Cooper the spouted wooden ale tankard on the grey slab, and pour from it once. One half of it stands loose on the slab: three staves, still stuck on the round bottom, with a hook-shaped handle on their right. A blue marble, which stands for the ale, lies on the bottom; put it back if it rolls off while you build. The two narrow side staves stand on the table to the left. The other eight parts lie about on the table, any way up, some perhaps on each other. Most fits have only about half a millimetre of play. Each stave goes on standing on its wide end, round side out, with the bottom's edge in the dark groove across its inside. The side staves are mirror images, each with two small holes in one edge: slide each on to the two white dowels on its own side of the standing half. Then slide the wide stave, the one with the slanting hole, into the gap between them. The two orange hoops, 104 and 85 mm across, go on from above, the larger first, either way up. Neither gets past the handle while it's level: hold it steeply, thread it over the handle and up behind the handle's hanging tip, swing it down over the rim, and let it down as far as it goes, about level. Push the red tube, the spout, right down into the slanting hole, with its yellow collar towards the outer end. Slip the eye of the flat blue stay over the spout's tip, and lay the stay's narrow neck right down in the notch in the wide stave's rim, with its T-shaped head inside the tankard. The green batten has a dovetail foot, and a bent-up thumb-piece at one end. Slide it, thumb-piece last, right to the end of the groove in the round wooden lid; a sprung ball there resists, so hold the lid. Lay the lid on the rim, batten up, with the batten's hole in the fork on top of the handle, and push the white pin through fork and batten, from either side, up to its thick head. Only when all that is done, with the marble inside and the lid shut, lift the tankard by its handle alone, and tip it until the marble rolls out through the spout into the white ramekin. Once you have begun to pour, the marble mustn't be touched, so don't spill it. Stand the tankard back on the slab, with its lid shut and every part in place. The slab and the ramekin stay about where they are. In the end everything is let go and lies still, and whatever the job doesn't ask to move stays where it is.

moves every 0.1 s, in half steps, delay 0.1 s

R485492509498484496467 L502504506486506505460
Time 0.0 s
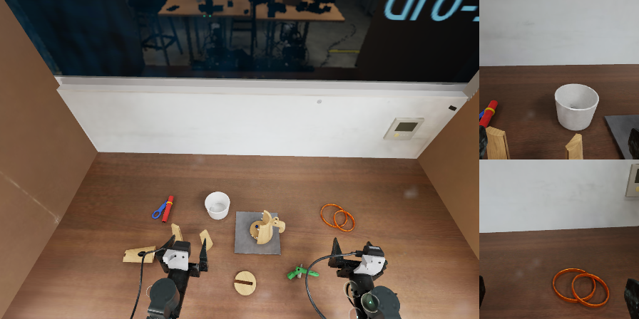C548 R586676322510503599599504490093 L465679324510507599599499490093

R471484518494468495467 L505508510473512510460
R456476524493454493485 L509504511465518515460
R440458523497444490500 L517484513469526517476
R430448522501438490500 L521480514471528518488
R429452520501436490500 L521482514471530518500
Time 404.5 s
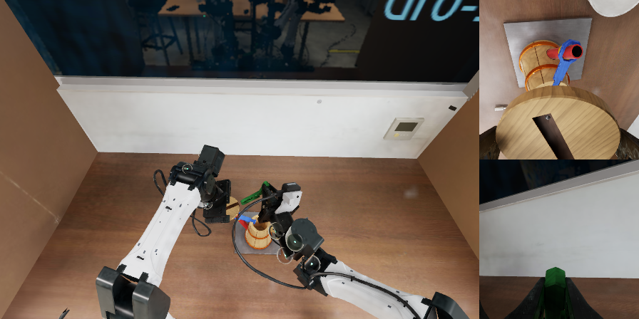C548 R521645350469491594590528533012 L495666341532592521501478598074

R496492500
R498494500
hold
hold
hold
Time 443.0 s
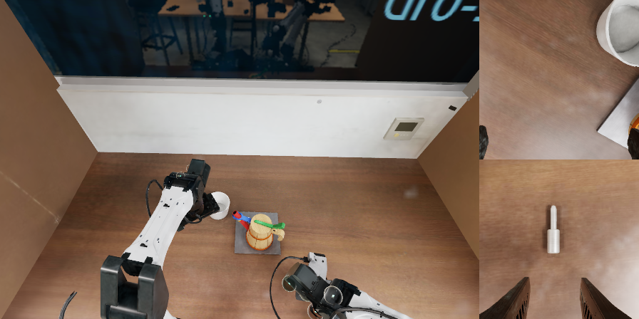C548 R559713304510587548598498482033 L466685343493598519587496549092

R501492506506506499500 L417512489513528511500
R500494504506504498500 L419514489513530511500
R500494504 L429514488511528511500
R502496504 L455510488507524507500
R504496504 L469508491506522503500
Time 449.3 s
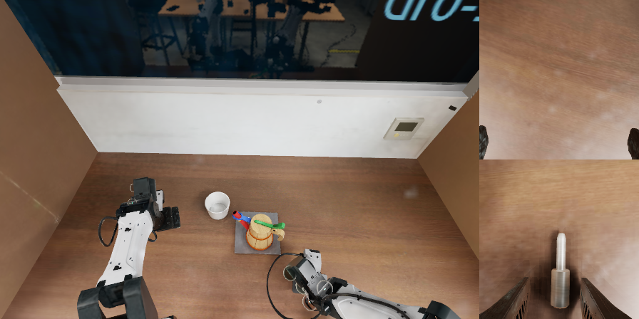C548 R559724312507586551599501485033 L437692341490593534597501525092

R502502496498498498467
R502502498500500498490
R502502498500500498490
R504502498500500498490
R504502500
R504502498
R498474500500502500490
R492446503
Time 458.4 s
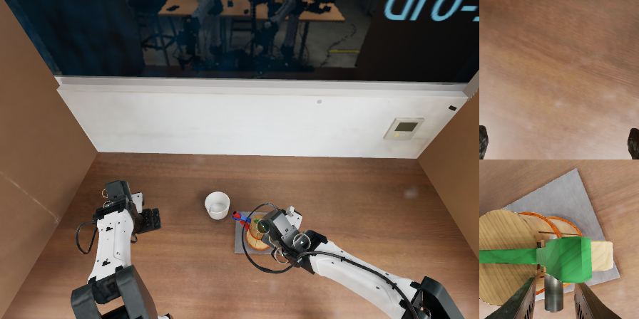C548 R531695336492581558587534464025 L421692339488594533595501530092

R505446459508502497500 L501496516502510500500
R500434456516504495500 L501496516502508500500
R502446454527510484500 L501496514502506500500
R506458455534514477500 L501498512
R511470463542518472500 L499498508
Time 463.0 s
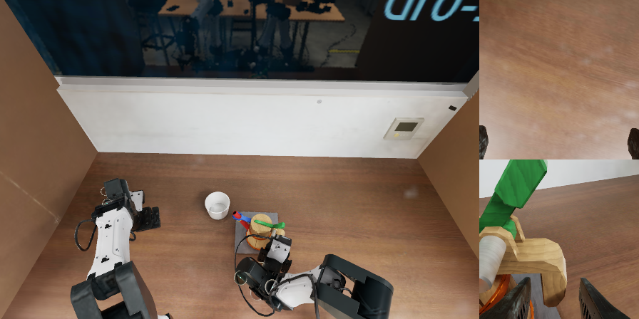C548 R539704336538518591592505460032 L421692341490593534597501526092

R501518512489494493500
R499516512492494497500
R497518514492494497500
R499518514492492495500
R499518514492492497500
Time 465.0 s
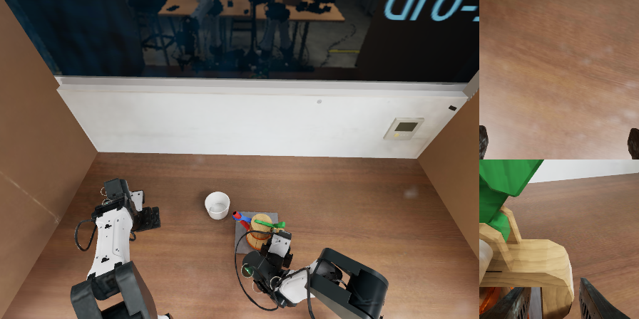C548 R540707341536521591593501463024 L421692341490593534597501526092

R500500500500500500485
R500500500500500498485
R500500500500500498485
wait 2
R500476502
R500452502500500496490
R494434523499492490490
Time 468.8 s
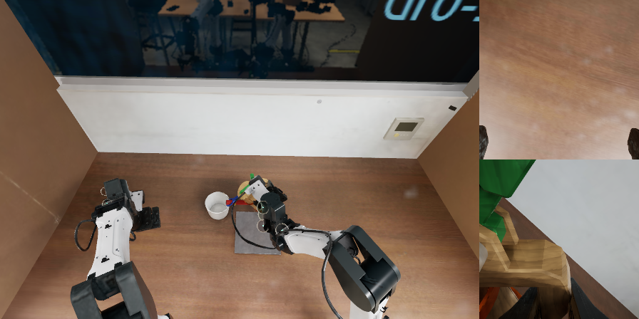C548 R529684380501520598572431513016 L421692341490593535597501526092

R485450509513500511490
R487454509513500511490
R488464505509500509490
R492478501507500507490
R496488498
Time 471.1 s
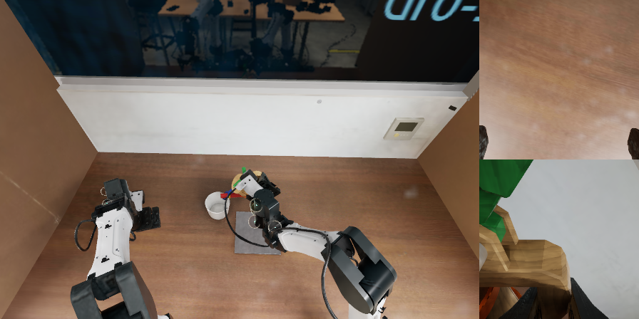C548 R522674381502510599566425506016 L421692341490593535597501526092

R478500500497500470490
R478502500499500470490
R478504500497500468490
R476506500497502468490
R476502500497502470490
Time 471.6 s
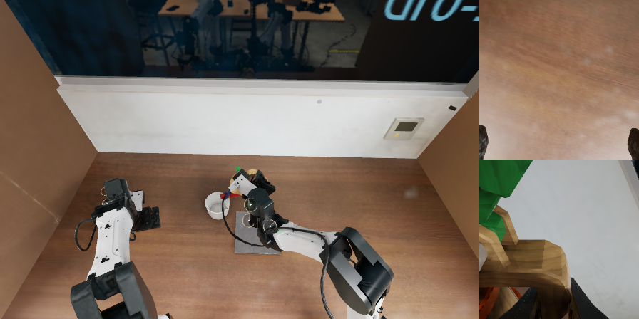C548 R518670381503508600556418505016 L421692341490593535597501526092

R476502498497502470490
R476504498497500468490
R474506500497500468490
R472508500497500468490
R472510500497502468490
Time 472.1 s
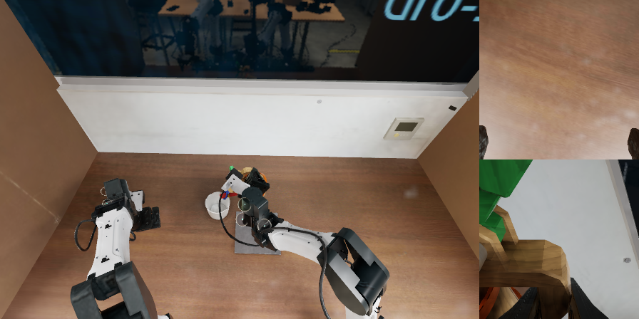C548 R515666380504505600547412503016 L421692341490593535597501526092

R472510498497502466490
R478514500496502472490
R486516501496500478490
R492518503495500484490
R494520502495500486490
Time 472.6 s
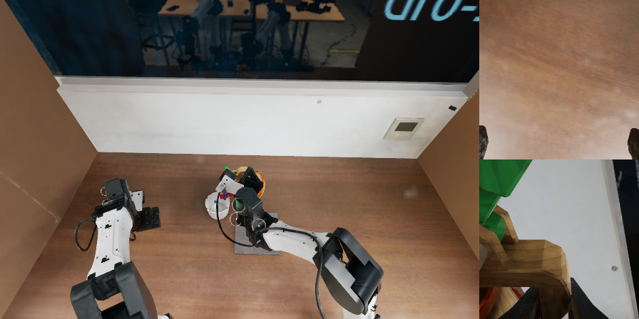C548 R511664380505503600537407501016 L421692341490593535597501526092

R494520502495500488490
R492520503495500488490
R492518503495500490490
R494512501497500492490
R496504500
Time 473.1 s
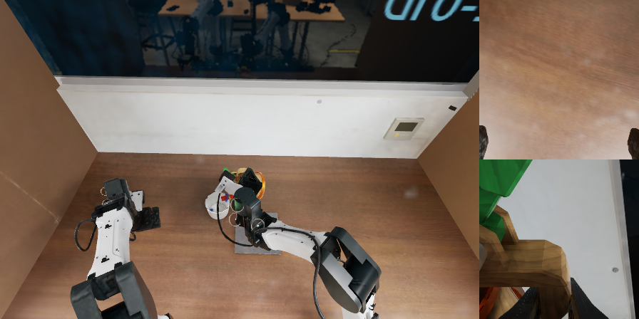C548 R511667380506505600533405503016 L421692341490593535597501526092

hold
hold
hold
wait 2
R514508503499498512490
R528514504498498524490
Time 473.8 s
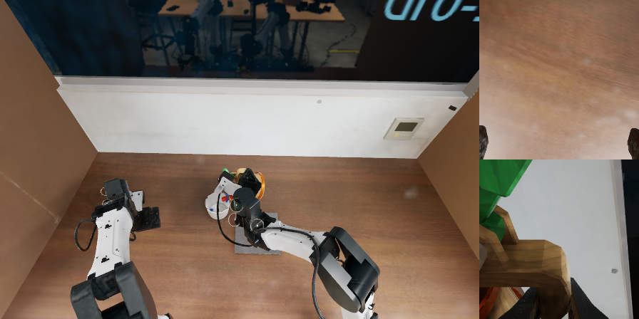C548 R510667380506505600531405503016 L421692341490593535597501526092

R539520505495498535490
R549526504493498539490
R554522503494498543490
R556512499496496547490
R552502498496494552490
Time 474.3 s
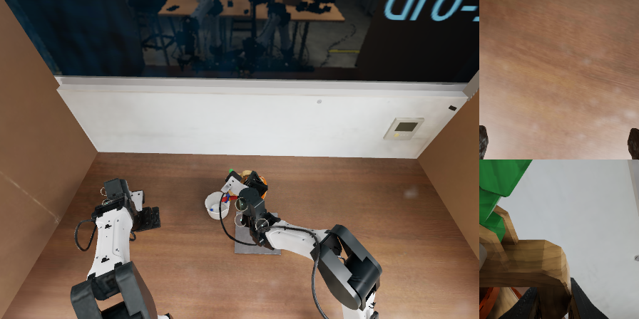C548 R516674382506510599546412506016 L421692341490593535597501526092

R548496496499494554490
R544502494497494558490
R542512493497494558490
R541518481499500560490
R540522469501504560490
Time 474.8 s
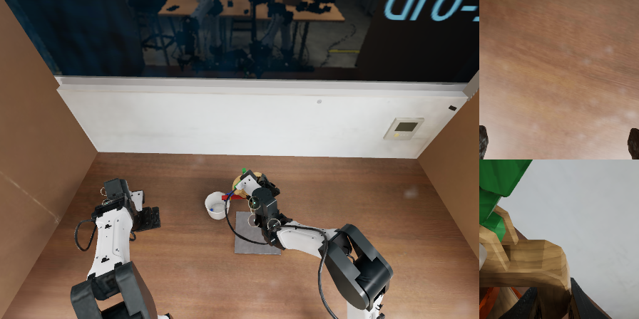C548 R524679383503515599569428509016 L421692341490593535597501526092

R538520445503512558490
R538520429505520558490
R533502443506520544490
R531502437508524544490
R538506431510528545490
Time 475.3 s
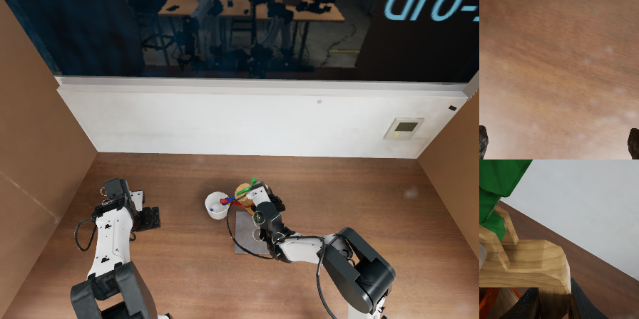C548 R528687374507517598586448503016 L421692341490593535597501526092

R539502441507524540490
R543510436507528540490
R548512430510532545490
R541506440509526537490
R543510436509528541490
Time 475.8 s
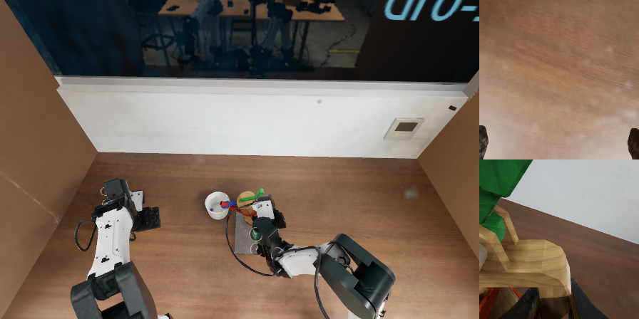C548 R531692363517518597593464490016 L421692341490593535597501526092

R548512430510532545490
R545508440509528537490
R545512438511530539490
R547514438511532541490
R545514442511528537490
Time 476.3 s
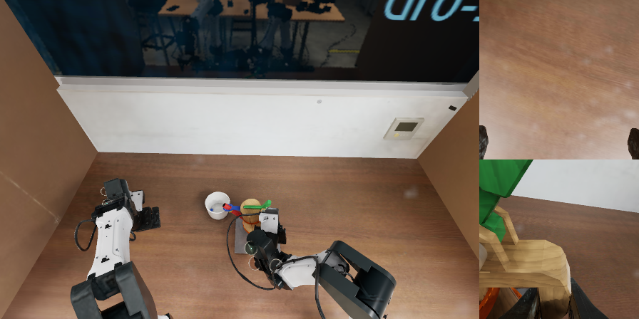C548 R534697353527520594595480477016 L421692341490593535597501526092

R542512452513524535490
R539512463515522531490
R537516465512520525490
R536512471509516517490
R534518477507514509490
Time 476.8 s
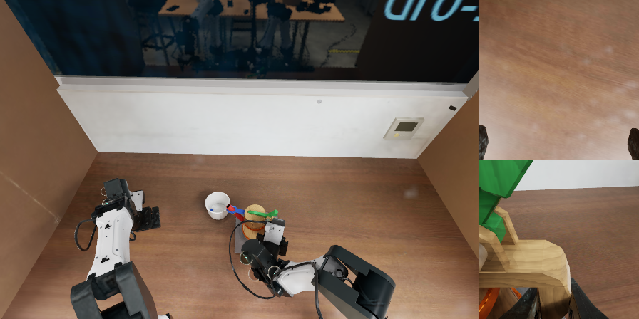C548 R536701347532522592595496468016 L421692341490593535597501526092

R535522481504512504490
R533528481502510502490
R531530481502508500490
R531530481502508498490
R531532481500508496490
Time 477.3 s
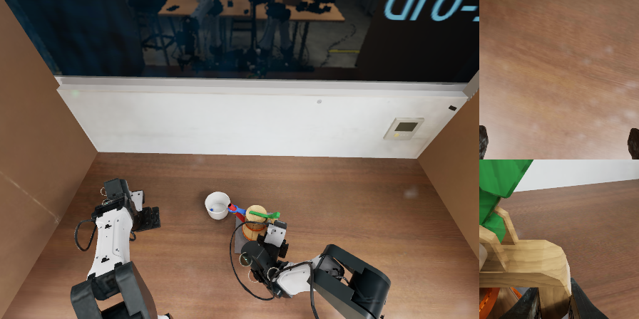C548 R536703347533522592594501466016 L421692341490593535597501526092

R531530481500508496490
R531524481500508498490
R531516481500508498490
R531514481502508498490
R531514481502508498490
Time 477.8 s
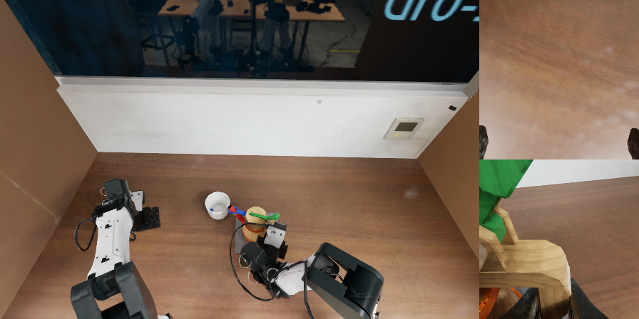C548 R537705347533522592594501465016 L421692341490593535597501526092

R531514481500508496490
R525510486500506496490
R517506491
R513504493
R510504497
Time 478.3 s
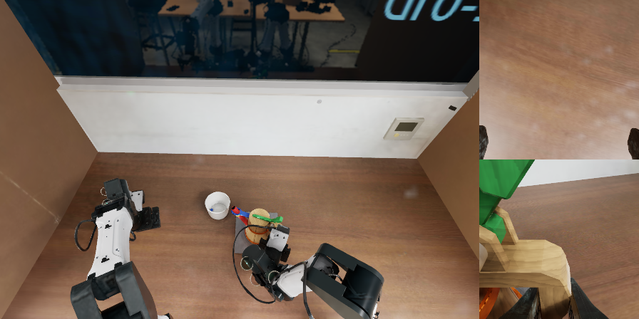C548 R539706345536521591593502463016 L421692341490593535597501526092

R506504498
R504502500
hold
R504502500
hold
R502502500498498496518
R502502500498500496518
R498502500498498498514
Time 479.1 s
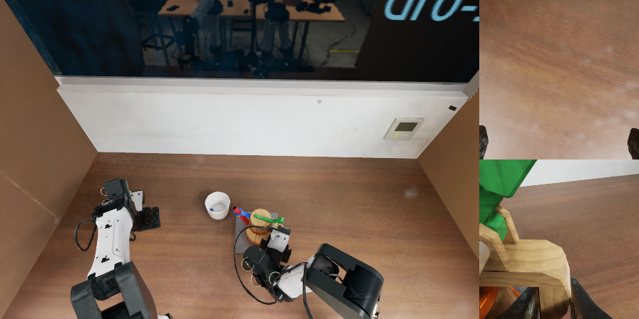C548 R540707345537520591593500462025 L421692341490593535597501526092

R492500503
R492500503
R492500503
R492500503
R492500503
R492500503
R494500502
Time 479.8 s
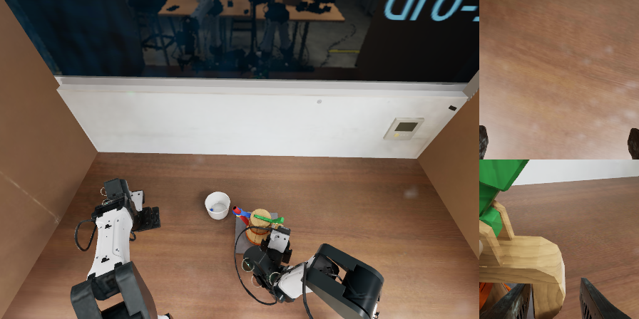C548 R541707344537521591593498462033 L421692341490593535597501526092

R486494481
R481488459
R474478450504502506500
R472466456513504513500
R475462468518508519500
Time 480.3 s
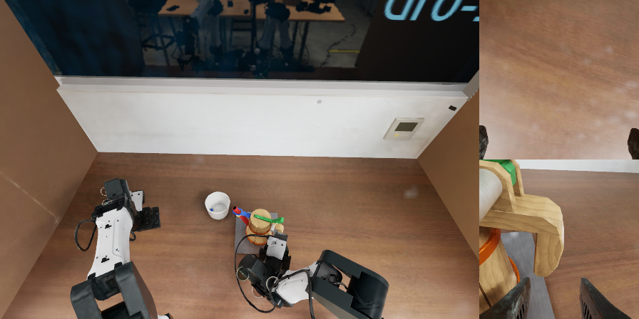C548 R539709337536525590593490466033 L421692341490593535597501526092

R485466483517508517500
R485468487518508519500
R487470487515506513500
R483470485515504511500
R483470487515504511500
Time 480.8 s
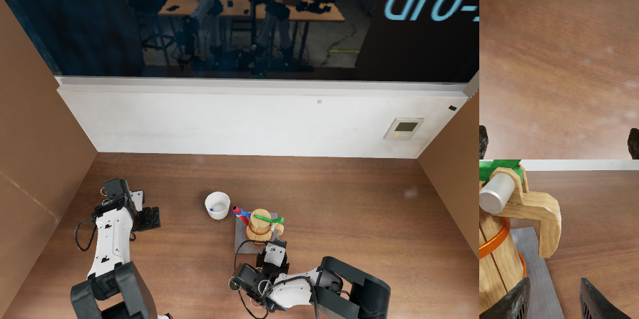C548 R537707332537525590593493464033 L421692341490593535597501526092

R485472489513504511500
R485472489513502511500
R483474489513502509500
R485476493513502507500
R486476499513502509500
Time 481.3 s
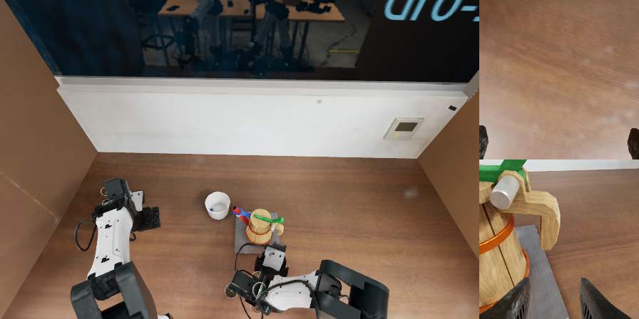C548 R536706329537525590593496463033 L421692341490593535597501526092

R490480503512502505500
R492482503510502501500
R492482503510500499500
R492482503508500499500
R496488500506500498500
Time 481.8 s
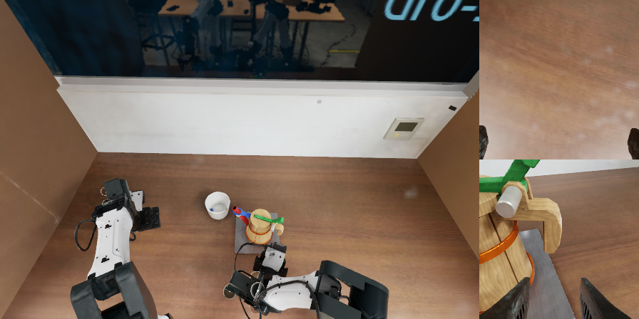C548 R535704329537524590593500462033 L421692341490593535597501526092

R496490500
R498494500
hold
hold
hold
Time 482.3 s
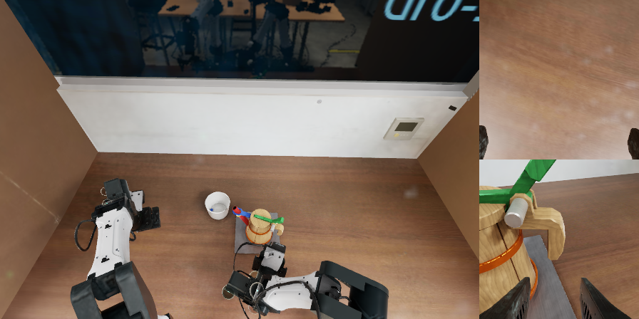C548 R534703329537521591593501462033 L421692341490593535597501526092

hold
hold
hold
hold
hold
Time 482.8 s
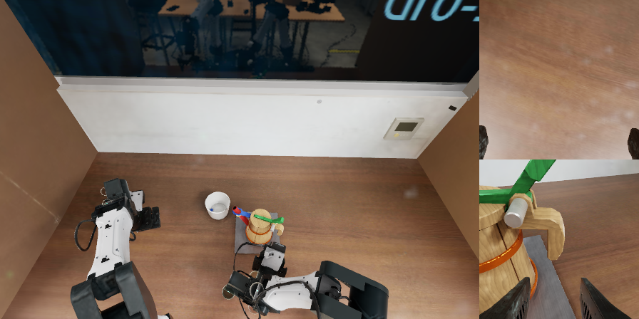C548 R534703329537521591593501462033 L421692341490593535597501526092

hold
hold
hold
hold
hold
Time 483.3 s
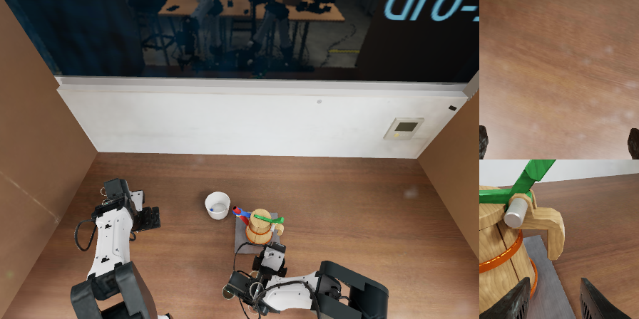C548 R534703329537521591593501462033 L421692341490593535597501526092

done
